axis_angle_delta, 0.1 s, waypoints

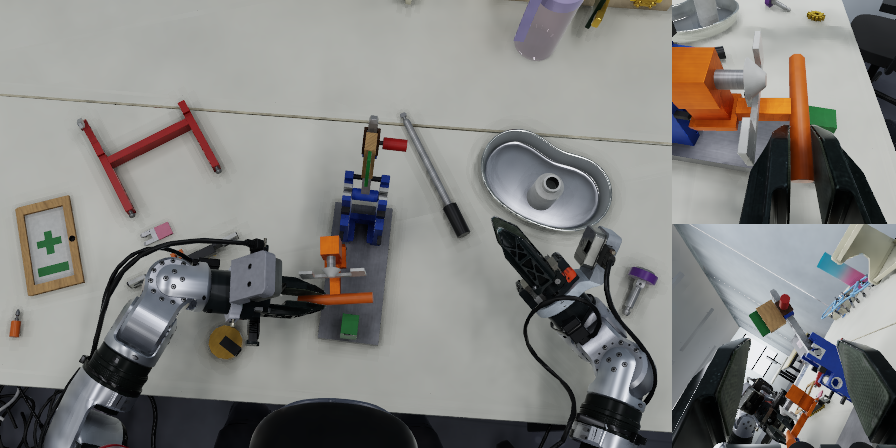R 304 -170 150, 64 69 32, 50 -7 -86, 55. L 230 32 81, 3 -94 -33, -100 -6 8, 12. Camera 68 2 925, 29 1 -96, 5 -100 0

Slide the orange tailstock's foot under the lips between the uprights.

right position: 0.0 0.0 0.0; rotation: 0.74 0.55 0.38 0.4; gripper: 5.6
left position: 0.2 -0.8 -2.3; rotation: 0.70 -0.25 -0.67 6.2; gripper: 0.0
